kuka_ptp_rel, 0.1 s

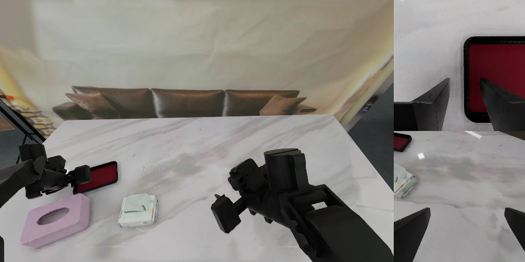R joints 12 78 64 -33 -16 -17, 358 -98 206, 59 41 -70, 57 -82 0, 85. L joints 30 131 102 -37 4 9, 469 482 32, 39 15 -91, 35 -94 0, 35. Camera 157 -10 617, 71 0 -70, -1 -100 -1

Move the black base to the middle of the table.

R: GRIP(86.0)
L: PTP_REL {A1 -0.03, A2 0.19, A3 -0.10, A4 0.27, A5 -0.02, A6 -0.03}
L: GRIP(36.2)
